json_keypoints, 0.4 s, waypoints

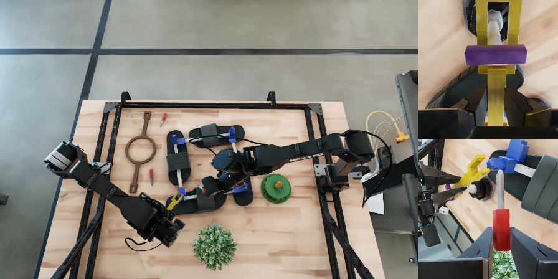R -78 13 170, -31 63 -71, 34 -62 -70, 13. L -129 164 102, 24 -16 -96, 58 82 1, 14. Camera -294 14 1054, 43 0 -90, 1 -100 0
{"right": {"points": [-41.3, -63.0, 255.4, -83.5, 23.3, 181.7, -72.3, 2.9, 158.6]}, "left": {"points": [-157.4, 183.5, 217.0, -119.0, 177.9, 102.1, -138.6, 150.3, 101.9]}}

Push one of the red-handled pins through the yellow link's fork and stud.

{"right": {"points": [-73.2, -35.2, 249.6, -115.1, 49.2, 174.5, -103.4, 40.4, 160.8]}, "left": {"points": [-157.4, 183.5, 217.0, -123.0, 172.3, 102.1, -134.6, 155.9, 102.0]}}
